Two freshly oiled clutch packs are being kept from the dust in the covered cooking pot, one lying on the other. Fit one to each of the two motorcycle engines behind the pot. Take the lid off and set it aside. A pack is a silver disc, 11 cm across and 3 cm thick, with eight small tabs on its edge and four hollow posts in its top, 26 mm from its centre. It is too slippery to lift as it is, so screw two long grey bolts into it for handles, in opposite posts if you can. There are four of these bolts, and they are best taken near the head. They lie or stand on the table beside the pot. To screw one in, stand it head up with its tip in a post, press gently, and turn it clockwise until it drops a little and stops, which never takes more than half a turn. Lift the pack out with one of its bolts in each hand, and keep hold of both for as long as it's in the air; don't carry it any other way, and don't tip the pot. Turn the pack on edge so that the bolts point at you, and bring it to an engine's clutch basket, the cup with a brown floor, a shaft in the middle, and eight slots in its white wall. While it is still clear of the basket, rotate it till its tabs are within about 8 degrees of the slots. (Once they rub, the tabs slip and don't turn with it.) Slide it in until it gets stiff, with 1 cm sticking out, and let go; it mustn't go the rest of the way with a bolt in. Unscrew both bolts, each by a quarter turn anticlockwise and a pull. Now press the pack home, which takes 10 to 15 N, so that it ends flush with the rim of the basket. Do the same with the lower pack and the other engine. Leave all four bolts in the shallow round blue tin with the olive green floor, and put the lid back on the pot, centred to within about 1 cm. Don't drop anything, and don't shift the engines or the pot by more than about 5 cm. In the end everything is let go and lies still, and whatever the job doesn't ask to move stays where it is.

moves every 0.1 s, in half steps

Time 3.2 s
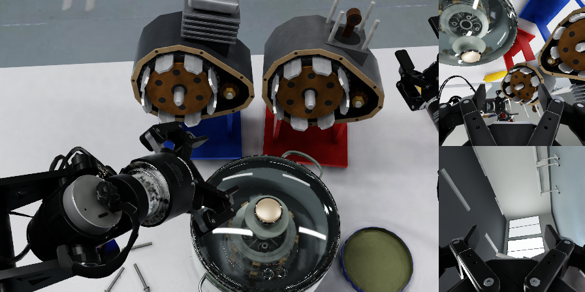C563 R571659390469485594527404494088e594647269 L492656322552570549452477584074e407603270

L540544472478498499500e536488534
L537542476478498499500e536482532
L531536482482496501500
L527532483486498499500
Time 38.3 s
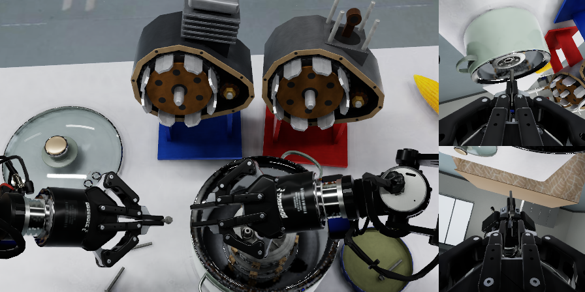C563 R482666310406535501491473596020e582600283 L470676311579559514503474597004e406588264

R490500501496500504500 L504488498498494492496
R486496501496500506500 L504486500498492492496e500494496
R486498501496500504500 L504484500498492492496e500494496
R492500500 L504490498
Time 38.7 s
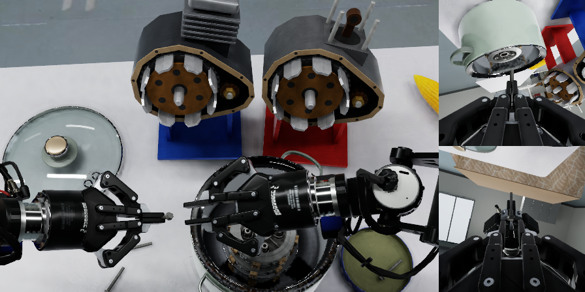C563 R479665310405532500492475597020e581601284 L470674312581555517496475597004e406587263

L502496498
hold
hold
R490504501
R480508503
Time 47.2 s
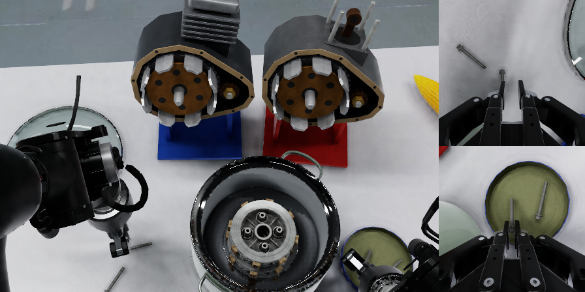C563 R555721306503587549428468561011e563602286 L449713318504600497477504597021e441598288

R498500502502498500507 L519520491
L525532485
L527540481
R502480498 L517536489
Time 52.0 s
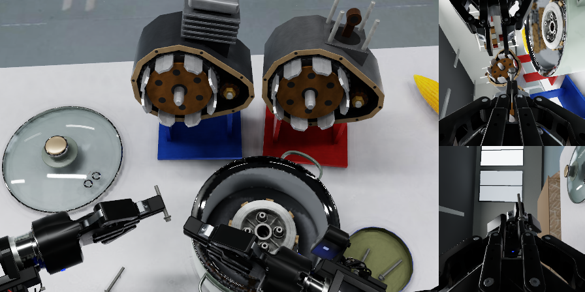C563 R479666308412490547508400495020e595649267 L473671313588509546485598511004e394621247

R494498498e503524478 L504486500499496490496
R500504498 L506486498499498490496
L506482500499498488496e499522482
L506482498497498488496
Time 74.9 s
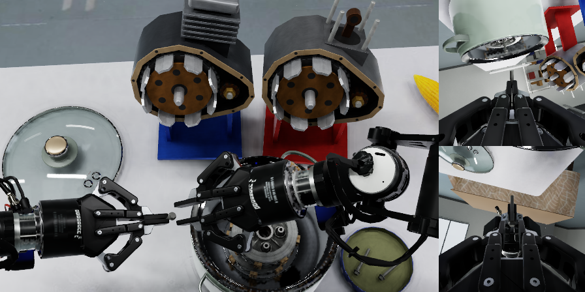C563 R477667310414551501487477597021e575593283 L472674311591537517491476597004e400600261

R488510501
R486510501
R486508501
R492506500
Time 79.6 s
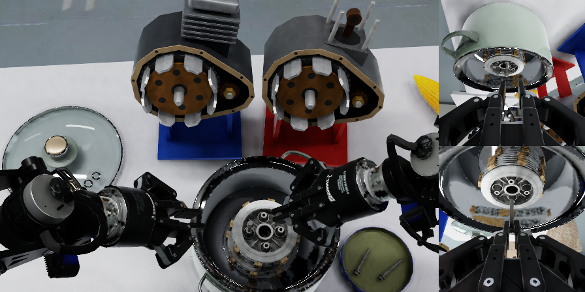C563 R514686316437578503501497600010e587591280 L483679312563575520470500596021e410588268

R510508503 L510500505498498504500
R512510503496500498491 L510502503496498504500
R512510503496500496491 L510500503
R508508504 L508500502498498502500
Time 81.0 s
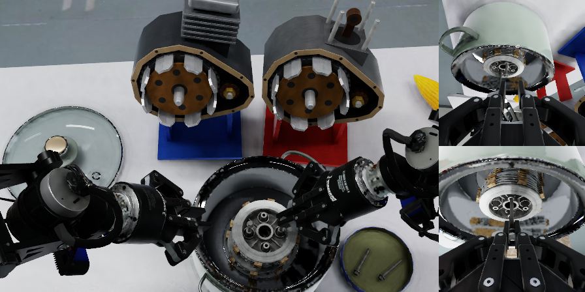C563 R516693316439579497495500600010e584596282 L485679312561577519469501595021e412588270

R500520502500506500491
R500512500
R502508498500514500491
R504510498500526500491
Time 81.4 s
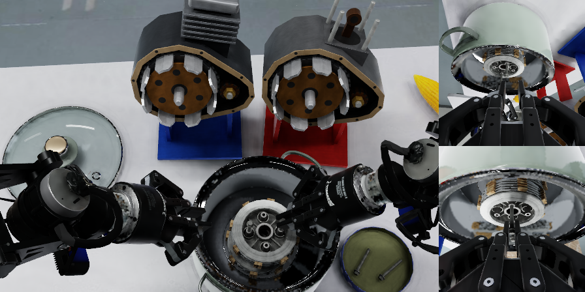C563 R516696317439579503503499600010e585597282 L485679312561577519469501595021e412588270

R506508498498532500491
R506506496498536500491
R506506496500536500491
R506504496500536498491
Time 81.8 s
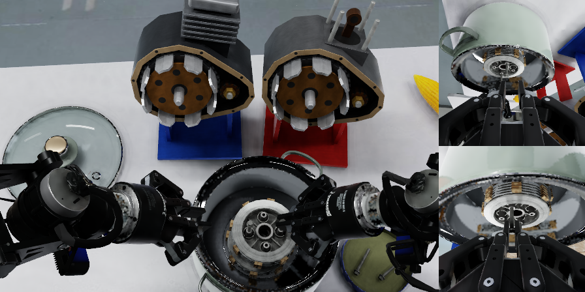C563 R517697318441579519529499596010e589596280 L485679312561577519469501595021e412588270

R506502494498536498491
R504502494498536498491
R502502494498536500491
R500502494498536500491e508514500
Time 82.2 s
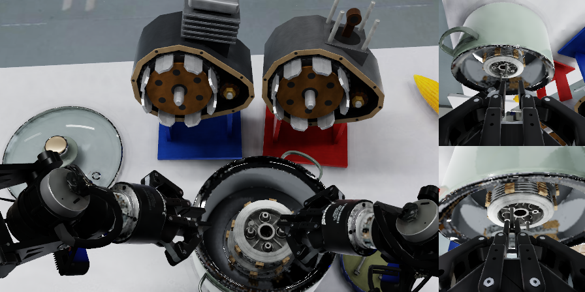C563 R518697318449579534555499584010e590596280 L485679312561577519469501595021e412588270

R500502494498536500491
R500502494500536500491
R496500494500536500491
R494500494498534500491
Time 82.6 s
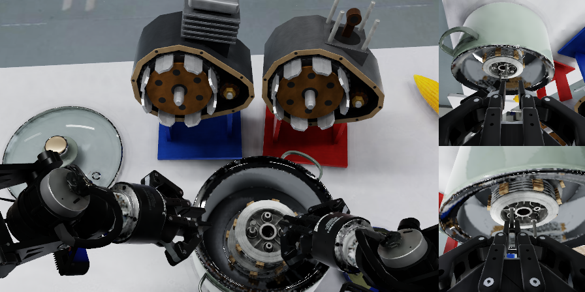C563 R519697319461580547576499565010e588599281 L485679312561577519469501595021e412588270

R494500494500534500491
R494500494500534502491
R492500494500526502491e455496512
R492500496500518500491e449480509
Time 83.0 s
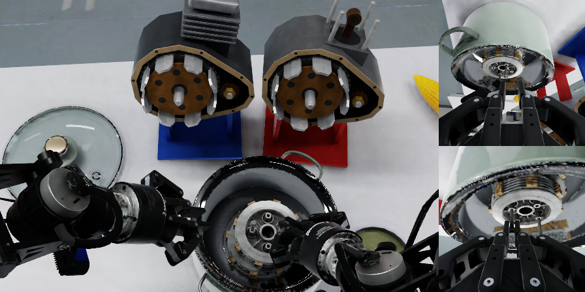C563 R520697318473579554589500545010e582601284 L485679312561577519469501595021e412588270

R492498498500506498491
R494498498
hold
hold
R498498500500500500514 L508504500500492500500
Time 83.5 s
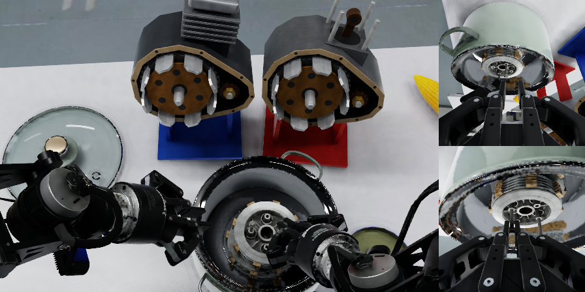C563 R519697318474580555590499544011e579599284 L485679313560577520467501594021e413588271

R498498500500500500511 L516510503502484500500
R498500500500500500508 L530518494500476500500
Re486486499 L538524494498468500500
R500500500500494500500e490480497 L545528490498468500500
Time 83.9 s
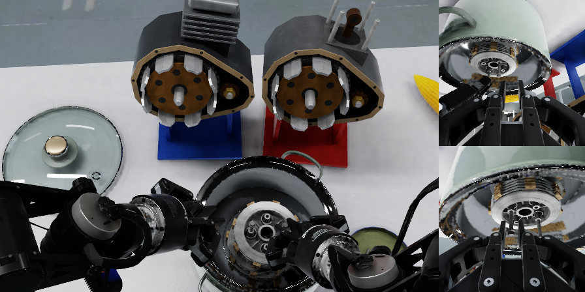C563 R519697318473580554589499545020e578598284 L491683314554577534447500585021e417591275

R498494504502484500500 L545528490498468500500
R504498502500476500500 L545528488498468500500
R504498500500470500500 L545528490498468500500
R506496504502468500500 L542530492498470500500
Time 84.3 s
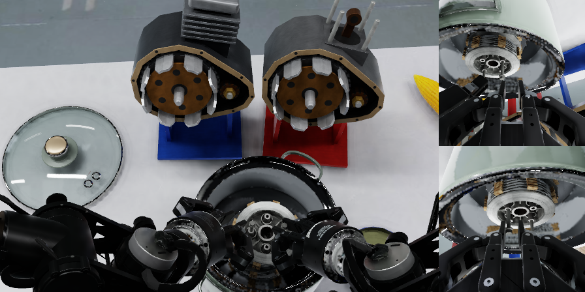C563 R517697317463580548578499563020e581595282 L499688313544577547426500568021e428597283

R506494504502470502500 L538528496498474500500
R506496506500484502500 L524518497498486500500e569484520
R506498506500484500500 L516514505502494502500
R504500502500478500500 L511516513502492502500
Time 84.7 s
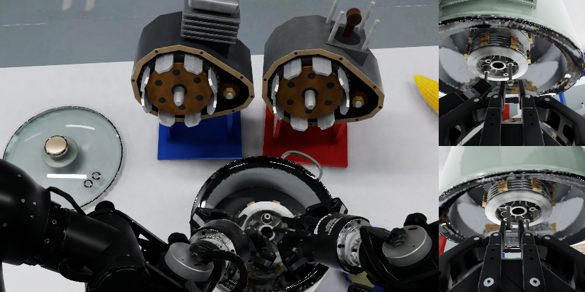C563 R517696317454579540566499575020e584593281 L504692313538577551419501558021e440599288

R506498504500482500500 L510518509500492500500
R504498504500492500500 L506510504
R504498504500486500500 L502508504500496502500e530488502
R502500500500476500500 L502512506500494502500e534488502
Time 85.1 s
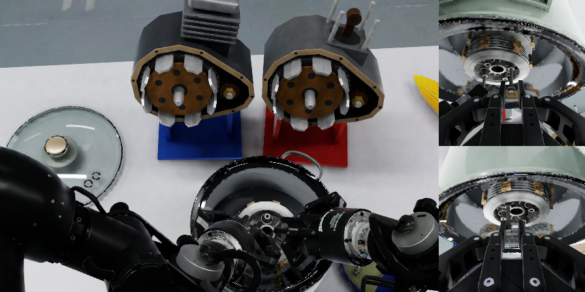C563 R517696316449579534555499584020e586592280 L505695314535577553416501554021e445599289

R506500506500480500500 L506506508
R504500504500476500500 L502504502
R502500502500470500500
R504500504500468500500
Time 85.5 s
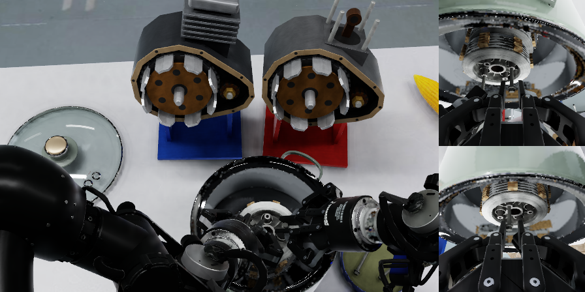C563 R517696316443579523536499593020e586592280 L505695315535577553416501554021e447598289

R502502504500466500500 Le510490499
R500504502500466500500e500516506 Le512490499
R498504500500466500500e496520508
R500504500498468502500
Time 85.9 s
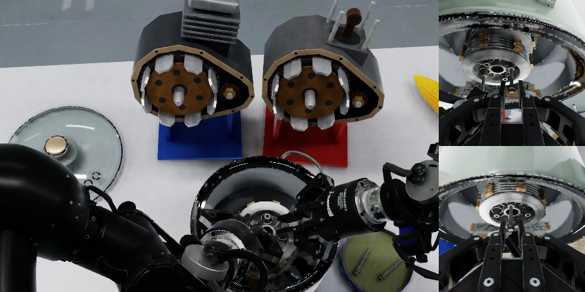C563 R516696316439579508511499599020e585595281 L505695315535577553416500554021e448597289

R498504500498466502500
R500506500498474500500
R498506500500482500500
R498504498500490500495 L500500500500498500495
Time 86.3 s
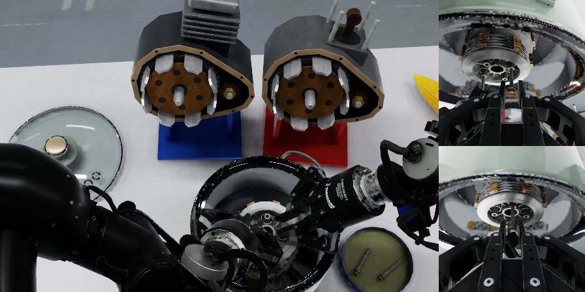C563 R516697316438579497494499600019e583598283 L505695315535577553416500554020e448597289

R500502496498496500495 L500500500500500500495
R500500496498498500491 L502500500500500500490
R500500498500500500492 L500500502500500500491
R500500498500500500494 L500500502500500500493
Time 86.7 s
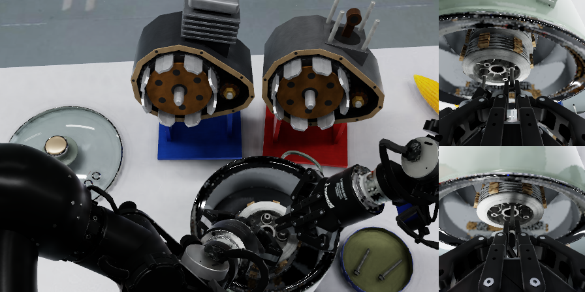C563 R516697316439579497493499600010e582598283 L505695315535577553416500554010e449597289

R500500496500500500495 L500500500500500500495
R500500498498500500495 L500500500500500500495
R500500498498500500495 L500500500500500500495
R500502498500500500505 L500500500500500500505
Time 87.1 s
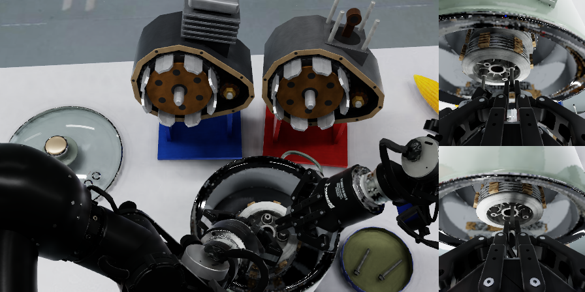C563 R516697315439579496493500600010e582598283 L505695315535577553416501554010e448597289

hold
R502502500500510500500 L500500500500508500500
R502502500500518500500 L500500500500518500500
R502502500500528498500 L500500500500530500500
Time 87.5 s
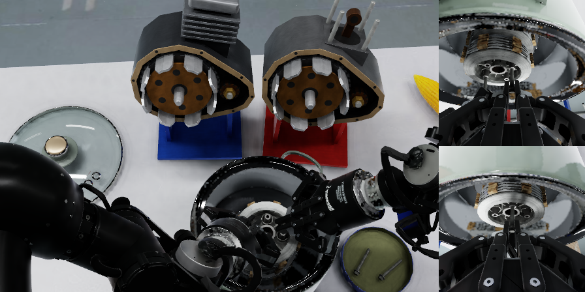C563 R516697316438579502503499600010e584597282 L506695315540577550422500562010e447596288

R504502500500536498500 L500502498500536500500
R504502500500540500500 L498502500500536500500
R504502500498540500500 L498500500498538500500
R504502498498538498500 L496500498498538500500
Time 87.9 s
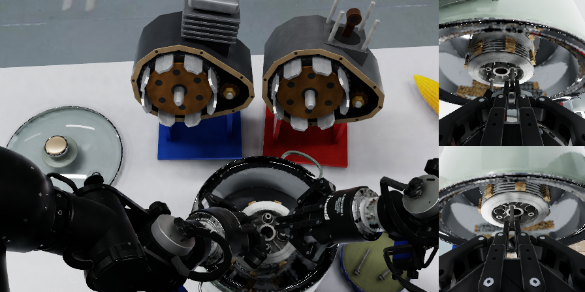C563 R516697317441578518528500596010e587595281 L506695316551577538440501580010e442593287

R506502498500538498500 L498500498500538500500
R504502498500538498500e518510497 L498500498500538500500
R504502498498538500500e514514499 L498500498500538500500
R504502500498540502500 L498500498500538500500
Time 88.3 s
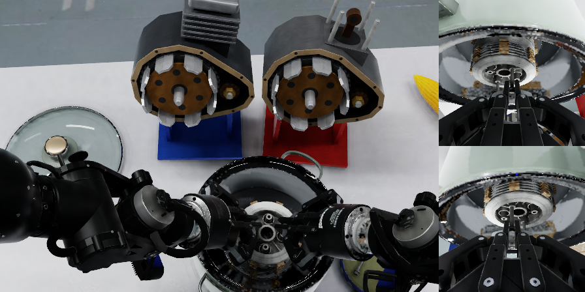C563 R517697317450579535557500582010e589596280 L505695316561577520468500595010e440592286

R504502500500538500500 L500502498498538500500
R502502500500538498500 L500502498498538500500
R502502500500538498500 L500502498500538500500
R500502500500538500500 L500502496500538500500
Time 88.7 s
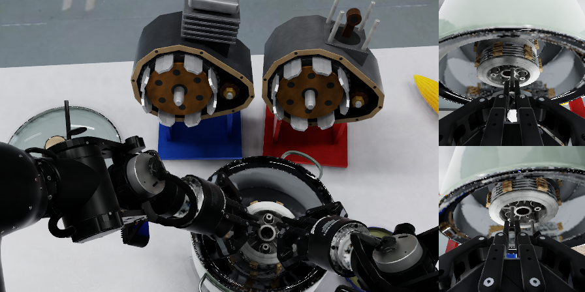C563 R518697318462579548578499562010e586598282 L505695317564577502496501600009e441594287

R500502500500538500500 L500502496500538500500e506524506
R500502498500530500500 L500502498500530500500e504524506
R498502498500522500500e462496508 L502504498498522500500
R500502500500510500500e472490504 L502504496498512500500
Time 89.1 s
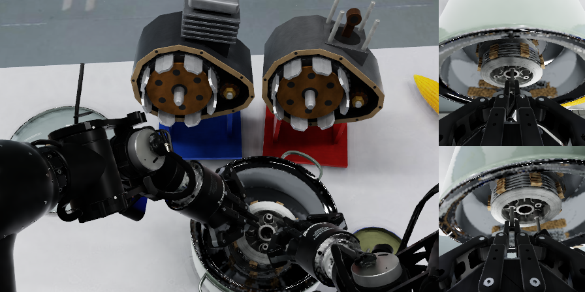C563 R519697319472579555589500545009e580600284 L505695317563577489516501599009e443597288

L502504496
L502502494
L502502494
L502502494
L502502494
L502502496
L500502496
L500502496
L500502496
L500502496
L500502496
L500502496
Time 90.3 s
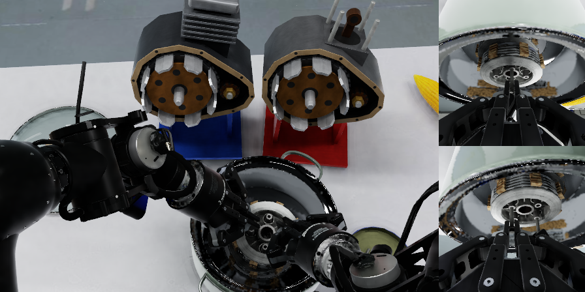C563 R519697319472579555589500545009e579599284 L505695317563577489516501599009e443598288

R500500500500500500514 L500502496500500500490
R500500500500500500511 L500502498
R500500500500500500507
Re484486499 L496502500
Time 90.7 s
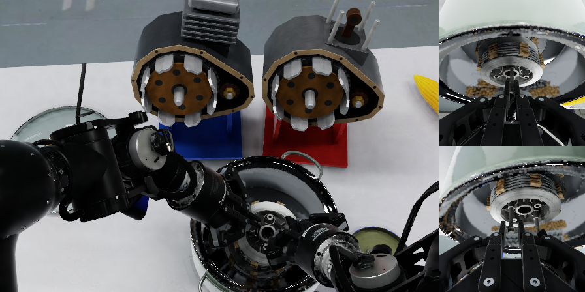C563 R519698318473579554589500545019e579599284 L506695317563577489516500599009e443598288

R500498498500492500500e490480497
R496492502502482500500
R504496498500474500500
R504494498500466500500
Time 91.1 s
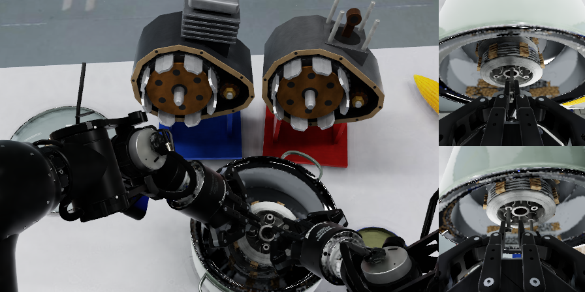C563 R518697317464579549580500560020e580595283 L506695317563577489516501599009e443598288

R506494500500464500500
R506492502500464500500
R504494502500464500500
R502498506502464502500
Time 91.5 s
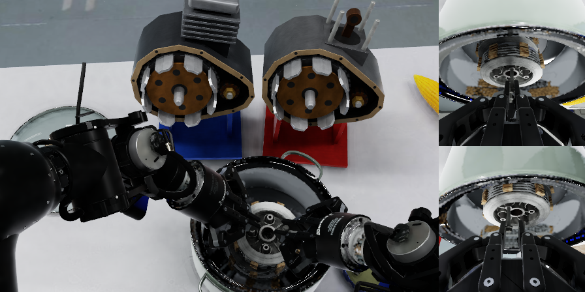C563 R517697316451579537560499580020e585592281 L506695317563577489516501599009e443598288

R502500506502464502500
R502502504500464500500
R502502504500472500500
R502502504500480500500
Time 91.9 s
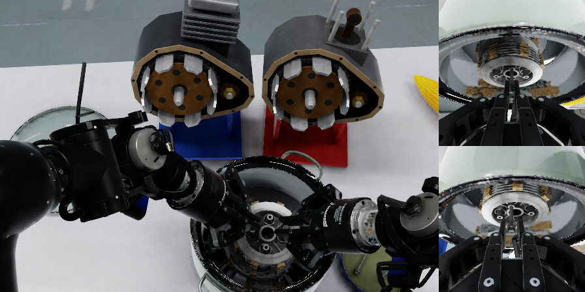C563 R516697316444579525539499592020e586592280 L506695317563577489516501599009e443598288

R500502500498490500480
R500500502498498500480e506506500
R500500498498500500491e508504498
R502500498500500502491
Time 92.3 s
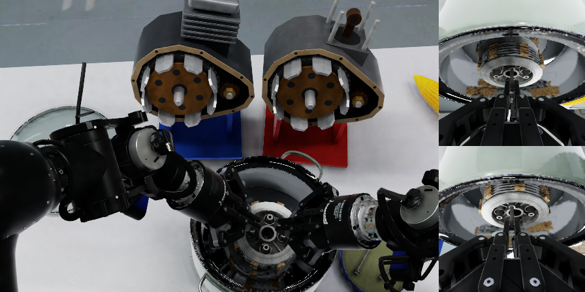C563 R516697316443579523536499593010e586593280 L506695317563577489516501599009e443598288

R500500498500500502491
hold
hold
hold
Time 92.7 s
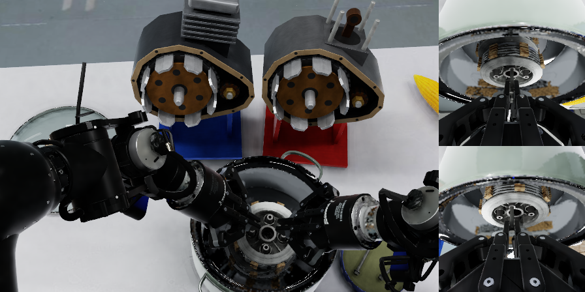C563 R516697316443579523536499593010e587593280 L506695317563577489516501599009e443598288

hold
R500496498 L498496502
R500492498 L498492502
R500468500504496500491 L498468502506496500491
R502446504510492499491 L498446504510490499491
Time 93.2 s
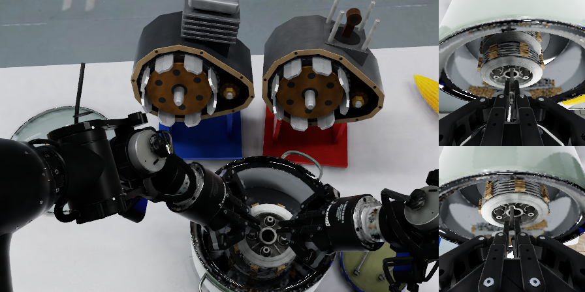C563 R516694315443579522534499594010e587590279 L505692315563577490515500599009e442594287

R499426510514488499491 L498426506514486497491
R499418510516486499491 L498418504516482497491
R493424514522488497491 L494424506522484495491
R487432513526488495491 L490432507526486495491e450454461
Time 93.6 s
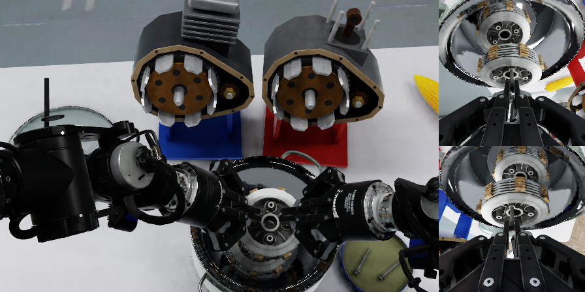C563 R516680315442578525524487596010e589581274 L504679315564576507505487599009e435582281

R479448513532488496491 L480448507530488494491e448470465
R475460517536490496491e496484492 L475460511532488492491
R469468514534490496491e490492499 L471470510532488492491
R469472514534492494491 L469472510534490492491
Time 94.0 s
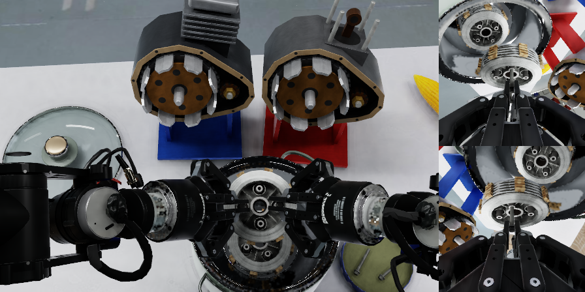C563 R510673318443572539516463592010e587577272 L499672316567569529497464593009e427578275

R467474512536492494491 L469474510534490492491
R467474512536490494491 L469476510534488492491
R467476514536490494491 L469478512534488492491
R465478516536492496491 L467478514534490492491
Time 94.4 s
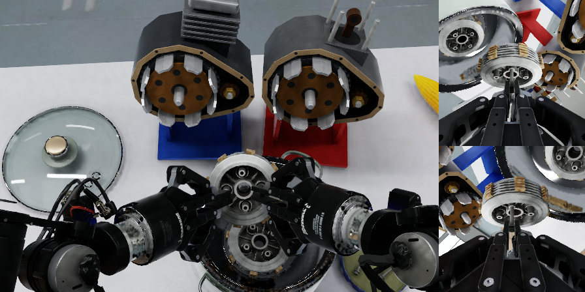C563 R504667321443563553508440580010e580577274 L493668318567555550489441580009e420581273

R463480520536492496491 L465480518534490494491e454544492
R461482522536492496491 L463482522534490494491e449554489
R458480528536494496491e467530524 L458482530534490492491
R454482534536494498491e473540527 L456482536534492494491
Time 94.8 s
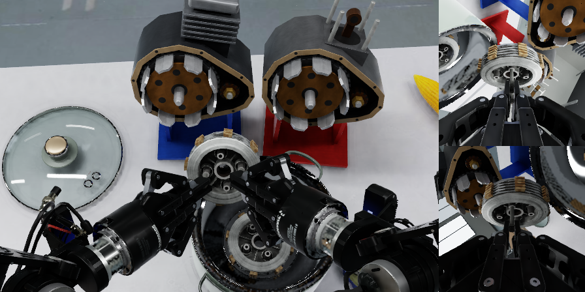C563 R496663326442549565502421562010e573582278 L485665323566538565485423562009e411592271

R452482541538494502491 L452480541534492494491
R452484539534494502491 L450482541532490494491e439578449
R475494527518500505491 L466486530522492497491e464552464
R479496519514500503491e513562515 L471490524516494497491
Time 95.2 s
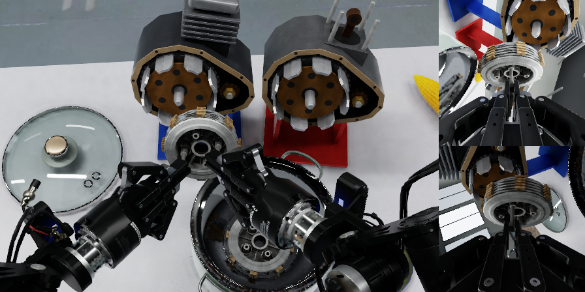C563 R489661331439537570499411546010e576595284 L478663328564525572482413547009e401604264

R479492523518500501491e505556512 L472484529520496497491
R479492523516500503491 L472484529518494497491
R483494519514500503491 L477486525514494497491
R485492517512500501491 L479486521514496497491
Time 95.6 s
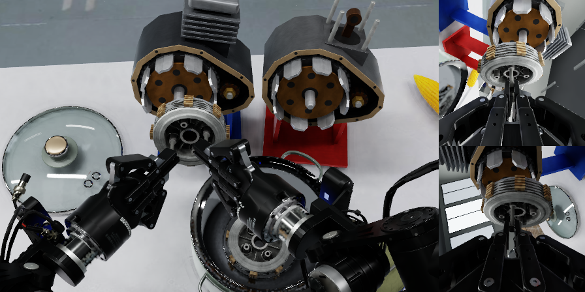C563 R484659335438528574499406535010e576605285 L474662332563516576480409536009e399611260

R487494515510500501491 L481486519512496499491
R489492513510500501491e504530502 L483484517512496499491
R489490513510500503491e508534500 L485482519512498499491
R491494514508500502491 L485484517510498497491
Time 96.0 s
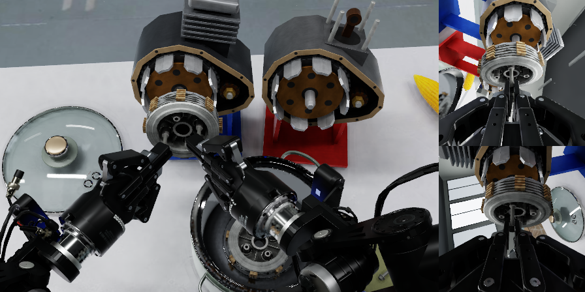C563 R481659337438524575498404529010e575609286 L471662334563512577480407530009e397614258

R493494512508500502491 L487486515510496497491e495520486
R498494508 L491486512506496498491
R500496506e508514498 L495488510
R500492506e508510498 L496486508
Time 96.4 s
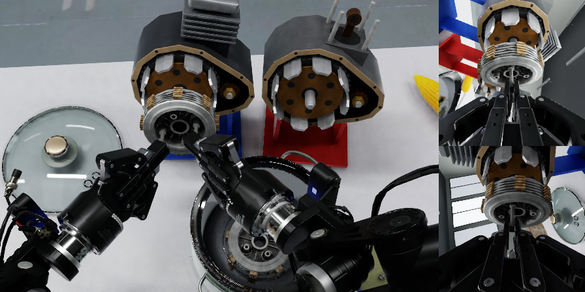C563 R481659338437522575498404527010e575611286 L471662335562510578480406528009e397617256

R502492504 L496484508
R502492504 L496484508
R502492504 L496484508
R502494504 L498488506
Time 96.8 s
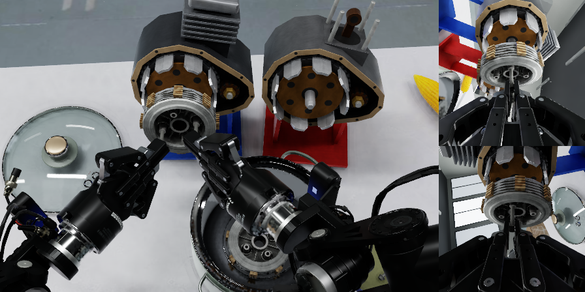C563 R481658338437521575499404526010e576612286 L471661335562510578480406528009e397617256

R500496502 L498490506
R500500502 L498494504
L498496502
hold
